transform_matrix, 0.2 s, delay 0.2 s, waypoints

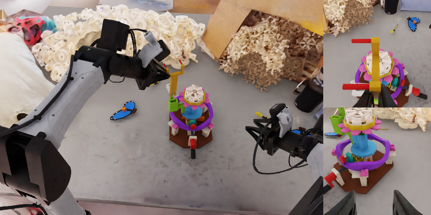R 346 -246 187, 63 70 -34, 75 -67 0, 39. L 414 42 306, 42 -76 -50, -89 -46 -3, 9. Camera -66 -12 752, 62 8 -78, 13 -99 0
right matrix: 0.227 0.745 0.627 0.346 0.254 -0.667 0.701 -0.246 0.940 0.001 -0.340 0.187; gripper: 0.039
left matrix: 0.209 -0.885 0.416 0.414 -0.459 -0.464 -0.757 0.042 0.863 -0.032 -0.504 0.306; gripper: 0.009

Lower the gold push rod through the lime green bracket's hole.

right matrix: 0.230 0.742 0.630 0.346 0.256 -0.670 0.697 -0.246 0.939 0.001 -0.344 0.187; gripper: 0.040
left matrix: 0.230 -0.895 0.382 0.414 -0.444 -0.446 -0.777 0.041 0.866 0.009 -0.500 0.289; gripper: 0.000
